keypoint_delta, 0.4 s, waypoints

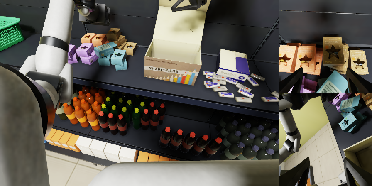R 106 118 498, -86 51 -5, 38 70 60, 52. L -164 224 641, 14 62 77, 98 0 -18, 65. Base. Camera 386, 0 73 69, 100 0 0

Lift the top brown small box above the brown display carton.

R500500500501503503498497497 L500500500495500501504500499 B513489504
